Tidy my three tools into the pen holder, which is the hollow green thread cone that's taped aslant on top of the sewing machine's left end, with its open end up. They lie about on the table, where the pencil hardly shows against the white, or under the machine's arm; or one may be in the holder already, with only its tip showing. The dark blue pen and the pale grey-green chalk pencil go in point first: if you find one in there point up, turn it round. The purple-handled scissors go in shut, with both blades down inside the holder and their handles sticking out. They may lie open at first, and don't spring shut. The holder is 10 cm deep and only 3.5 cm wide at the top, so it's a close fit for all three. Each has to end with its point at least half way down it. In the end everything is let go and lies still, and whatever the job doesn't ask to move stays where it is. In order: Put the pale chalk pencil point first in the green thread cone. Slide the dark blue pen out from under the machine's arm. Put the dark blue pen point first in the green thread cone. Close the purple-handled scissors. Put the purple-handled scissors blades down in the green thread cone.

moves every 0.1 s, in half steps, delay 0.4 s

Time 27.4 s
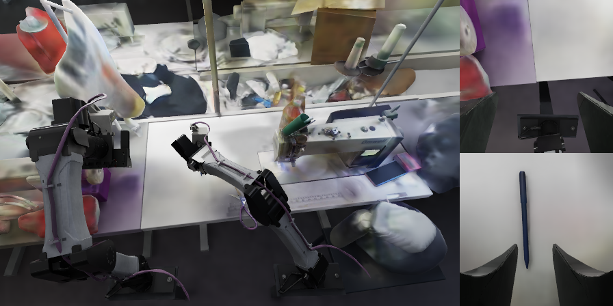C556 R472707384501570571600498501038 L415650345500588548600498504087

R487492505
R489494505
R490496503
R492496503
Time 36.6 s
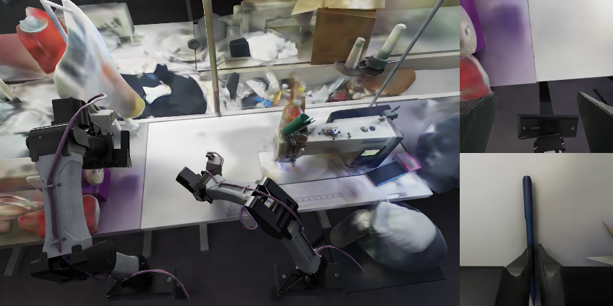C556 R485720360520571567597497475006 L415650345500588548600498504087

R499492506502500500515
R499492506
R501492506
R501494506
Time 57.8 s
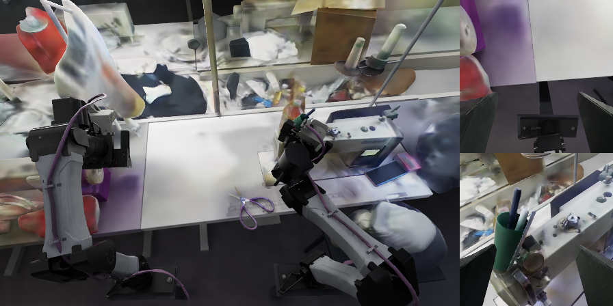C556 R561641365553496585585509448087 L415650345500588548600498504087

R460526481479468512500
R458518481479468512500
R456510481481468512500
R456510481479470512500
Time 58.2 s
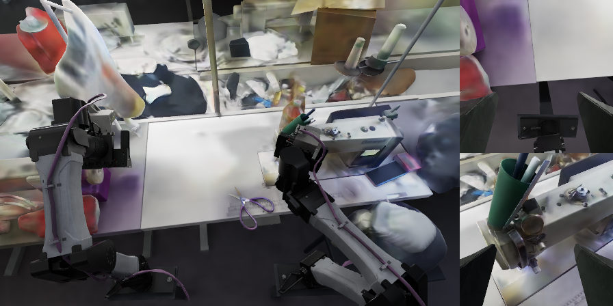C556 R557652360540515591592495461087 L415650345500588548600498504087

R456514481477470511500
R456516483475470511500
R454520483473470509500
R453524485471470507500
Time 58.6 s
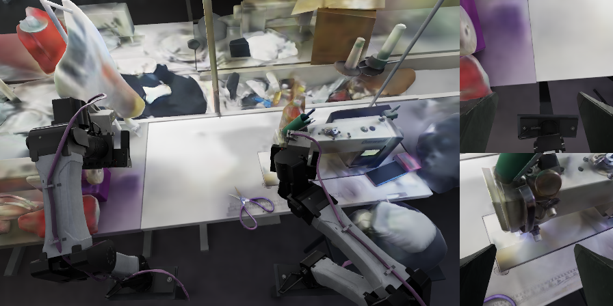C556 R552662355526534590596485477087 L415650345500588548600498504087

R456526483471470505500
R456526483471470505500
R456526483470470503500
R456528483470468503500
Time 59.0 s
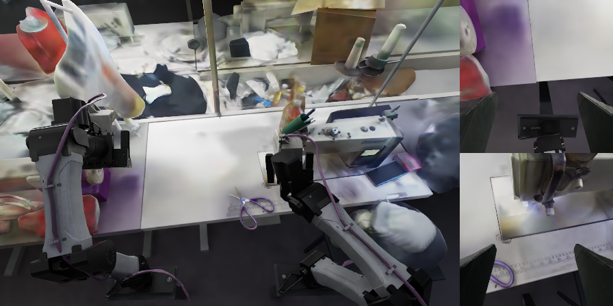C556 R548670351514553584598481495087 L415650345500588548600498504087

R456528483470468503500
R458530481468468500500
R458530483468468500500
R456530483468468500500
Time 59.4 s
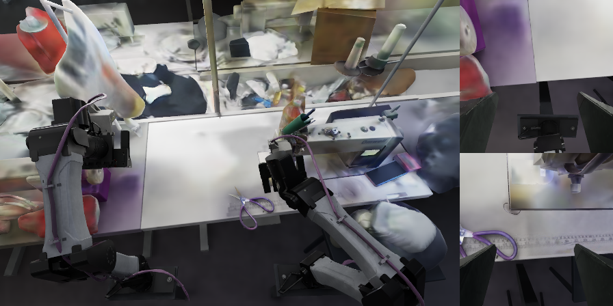C556 R543679346505570572597479514087 L415650345500588548600498504087

R456530481468468502500
R454530481468468502500
R456532483468468502500
R454534483468468500500
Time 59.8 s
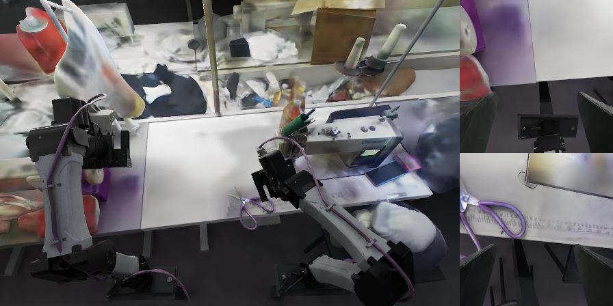C556 R539689341499584554592480533087 L415650345500588548600498504087

R458530483470470501500
R461524487473474503500
R465516492479480506500
R472504501489486507500
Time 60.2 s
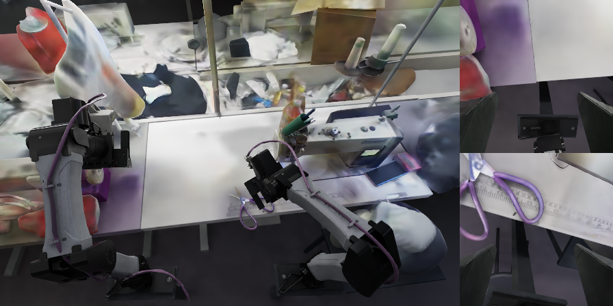C556 R535697337496594533585485550087 L415650345500588548600498504087

R474500501491488507500
R475500503493490505500
R475502503491490505500
R478502501492490503500
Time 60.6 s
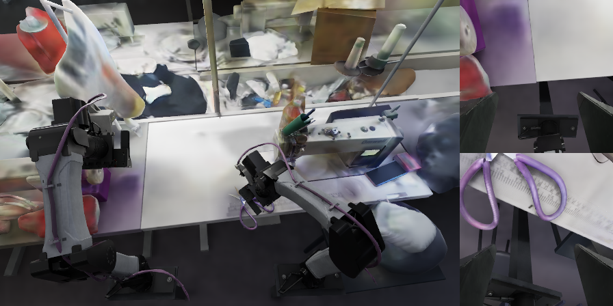C556 R532704333496598518579492561087 L415650345500588548600498504087

R477502503491490505500
R477502503493490505500
R477500503493492505500
R479496506497494506500
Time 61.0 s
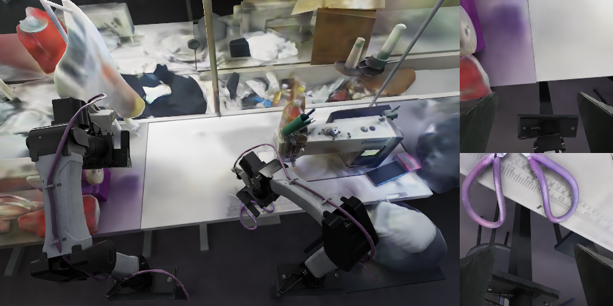C556 R530706332496599511576495565087 L415650345500588548600498504087

R481492510499498506500
R484488512501500506500
R484488512503500506500
R485488510503500506500
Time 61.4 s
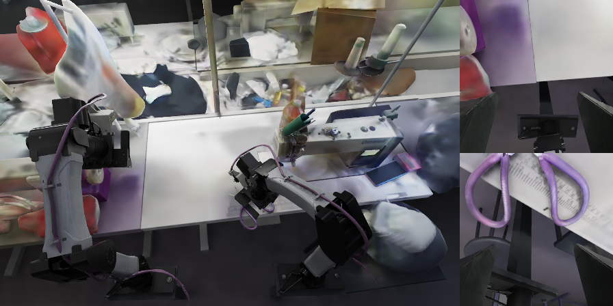C556 R529708331496600506573498569087 L415650345500588548600498504087

R487490511501500506500
R489490509
R493494505
hold
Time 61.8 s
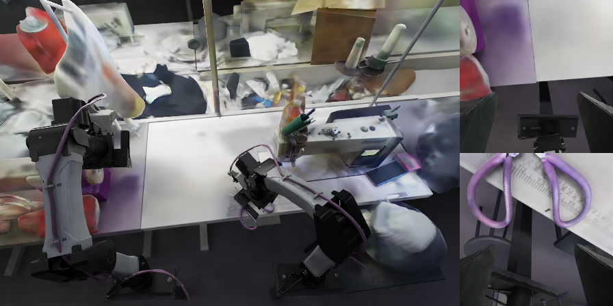C556 R529708331496600506573499569087 L415650345500588548600498504087

hold
hold
hold
R500526502
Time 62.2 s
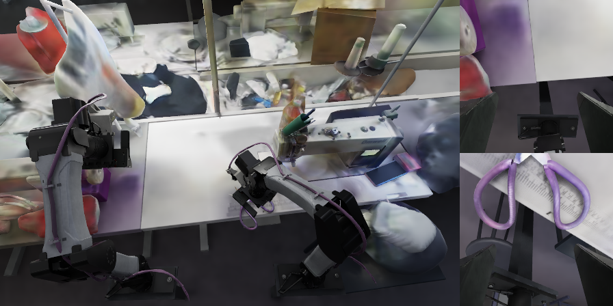C556 R527706332494600507572500569087 L415650345500588548600498504087

R498546504
R498558500
R510562487494502495500
R510556485494502495500
R510546485
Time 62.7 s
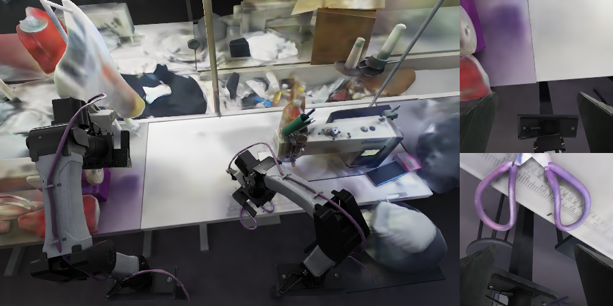C556 R525708334492599509572500569087 L415650345500588548600498504087

R510540485
R510536485
R510534485
R512534483
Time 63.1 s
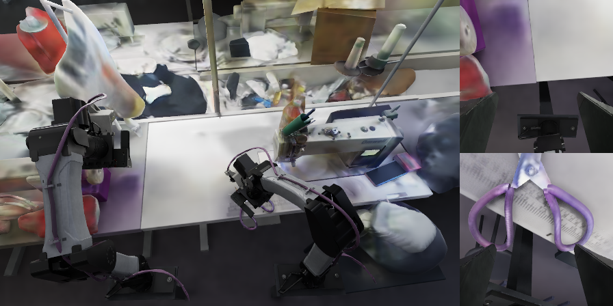C556 R525715334492599508572500569087 L415650345500588548600498504087

R512534483
R512532483
R510526483
R510520485
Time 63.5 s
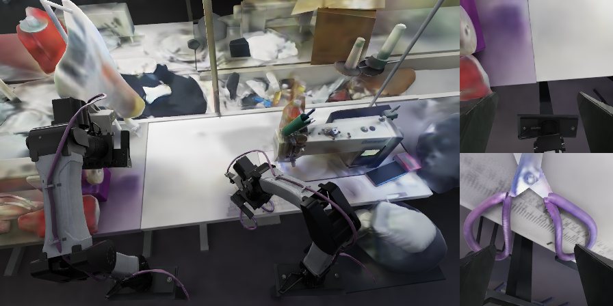C556 R525718335492599508572500569087 L415650345500588548600498504087

R510518485
R510516485
R510516485
R510516485
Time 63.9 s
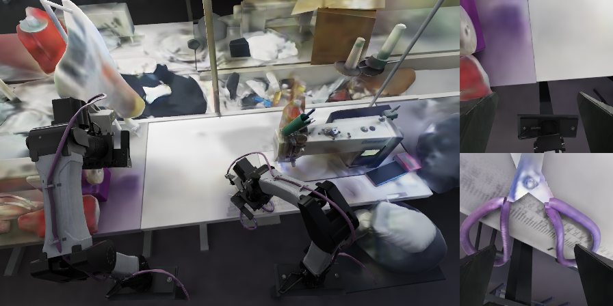C556 R525720334493599508572500569087 L415650345500588548600498504087

R510512487
R505506493
R502504496
hold
R500502498500500500460
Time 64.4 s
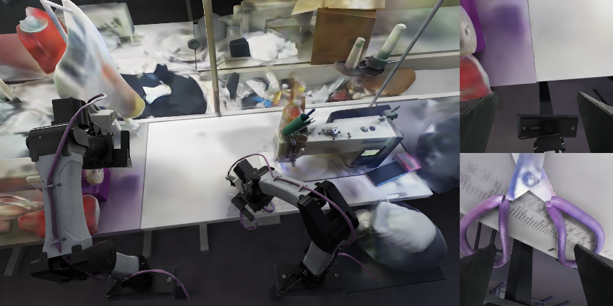C556 R526722333494600507572500569087 L415650345500588548600498504087

R500502498500500500460
R498502496500500500460
R497500494498500502460
R497500494498500502460
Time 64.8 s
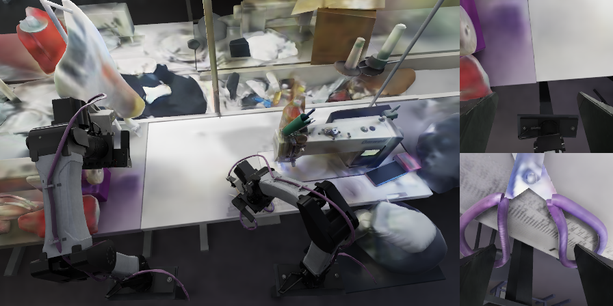C556 R527722333494600507573499569070 L415650345500588548600498504087

R495502491496500504480
R495502493496500502483
R495502493496500502483
R497502494496498502483
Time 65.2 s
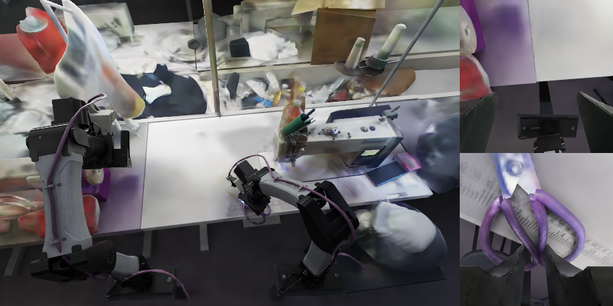C556 R527722334495600508573498568018 L415650345500588548600498504087

R497502494
R497502494
R496502496
R496502496
R496502496
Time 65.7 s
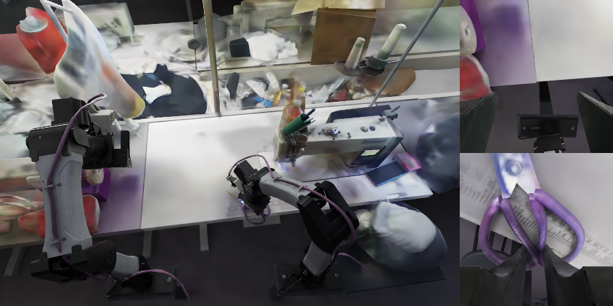C556 R527722333495600508573498568018 L415650345500588548600498504087

R496502496
R496502496
R496500496
R498502496
R496502496
R496502496
R494472497498496502490
R490442499498492502490
R467442520504476504490
R445448558515462508490
R433460573517452508490
R440472568514448504490
R442476564514444504490
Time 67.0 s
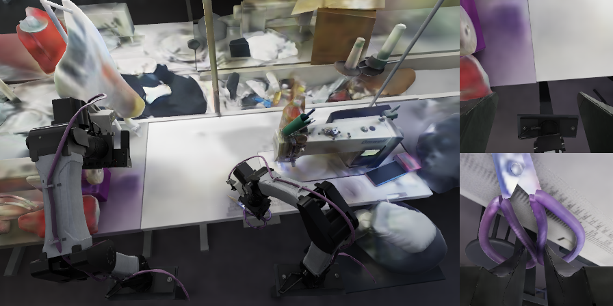C556 R527719328496600499571504570018 L415650345500588548600498504087

R440472566515444506490
R440470568515442506490
R438470567515442506490
R438472567515442506490
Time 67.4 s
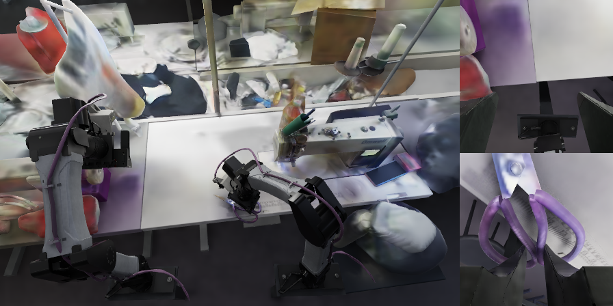C556 R516718334492600498552506585018 L415650345500588548600498504087

R438472565515442506490
R438470565515442506490
R438470567515442506490
R436470567515442508490
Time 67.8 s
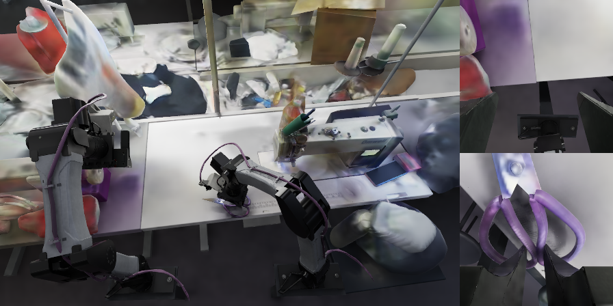C556 R506717340490599495527507596018 L415650345500588548600498504087

R436472567515442508490
R438476563515442508490
R443480560515446508490
R458482552513458506490
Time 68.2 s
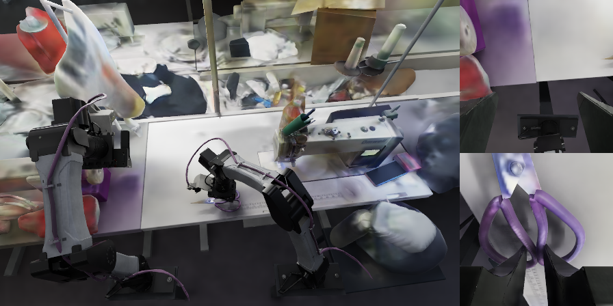C556 R496717345490599492499508600018 L415650345500588548600498504087

R473490543513472506490
R485494539513482506490
R490496535514488504490
R492494533514492504490
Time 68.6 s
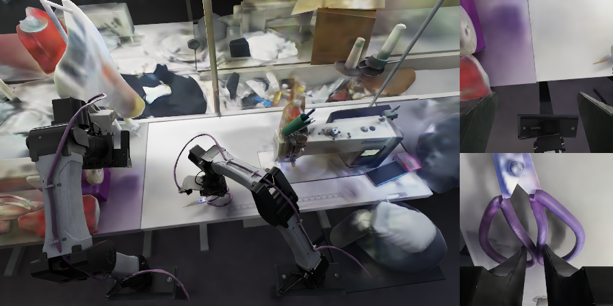C556 R487718350489599489474508596018 L415650345500588548600498504087

R495498530514494502490
R497498528514496502490
R501504524512496501490
R506508521510498499490
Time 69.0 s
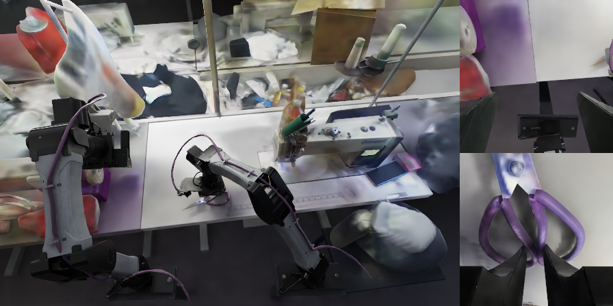C556 R486720351489599488468508595018 L415650345500588548600498504087

R508506519508498497490
R508502519508498497490
R508502519508498497490
R508502519508498497490
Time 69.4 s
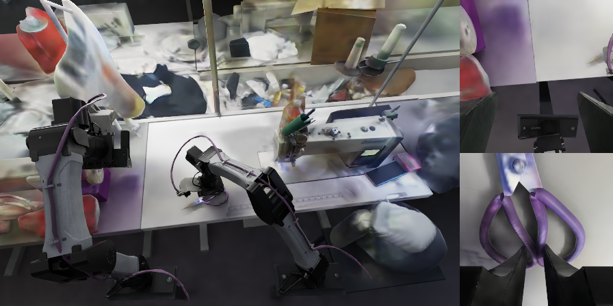C556 R485722352487599490468505595018 L415650345500588548600498504087

R508502519508498497490
R508502519508498497490
R508502519508498497490
R508502517506498497490
R510502517506498497490
R508502517506498497490
R508502515506498497490
R508502515506498497490
R508502515506498497490
R509502513506498497490
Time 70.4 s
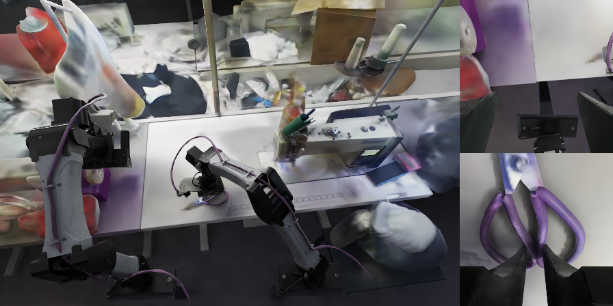C556 R485722352487599491467504594018 L415650345500588548600498504087

R509502513506498497490
R509502513504500496490
R511502511
R509502511
R507502509
R507502509
R507502509
R507502509
R507502509
R507502509
R505502507
R505502507
R505502507
R505502507
R505502507
R505502507
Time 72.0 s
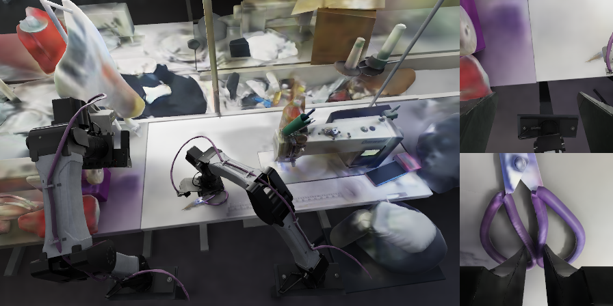C556 R485722353487599492466503594017 L415650345500588548600498504087

R503502506
R506502505
R506502505
R504502504
R504502504
R504500504
R504502502
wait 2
R502500502500500500514
R502500502500500500513
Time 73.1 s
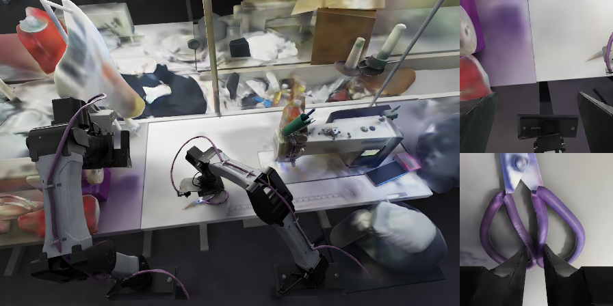C556 R485722353488599493466503594017 L415650345500588548600498504087

R502500500500500500511
hold
R498500496
R498500496
R498500496
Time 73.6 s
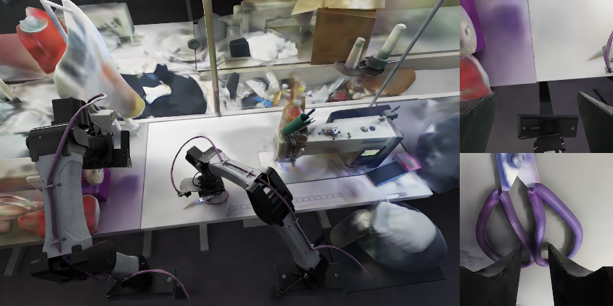C556 R485722354489599495466501594029 L415650345500588548600498504087

R498500496
R498500496
R498500496
R498500496
R498500496
R498500496
R498500496
R498500496
R498500496
R498500496
R498500496
R498500496
R502470498498506500515
R504442498498510500515
R501436506502524498509
R488434519508534501500
R490446519510542497500
R496458518509546493500
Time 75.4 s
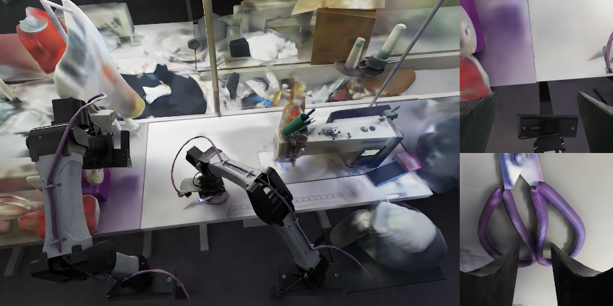C556 R488721353493599491467506594043 L415650345500588548600498504087

R498468516507582493500
R494470515505616494500
R492472513502644496500
R491472509500658496500
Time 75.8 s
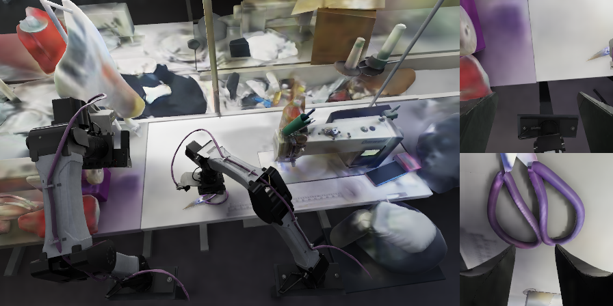C556 R488715354494600492483507598044 L415650345500588548600498504087

R489472505500664496500
R487472505500666496500
R483472504500666496500
R486474502498668496500
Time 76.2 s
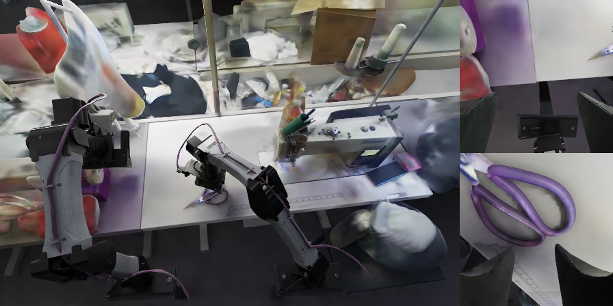C556 R489715356495600493541508591044 L415650345500588548600498504087

R486472502498668496500
R483456506500668496500
R478440514506670499500
R478438518508670499500
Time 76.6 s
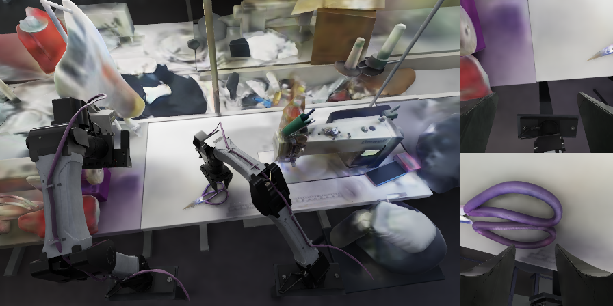C556 R491717355496600493594506533044 L415650345500588548600498504087

R484436518510638497500
R490436521513606493500
R495436524515582492500
R503436523517570488500
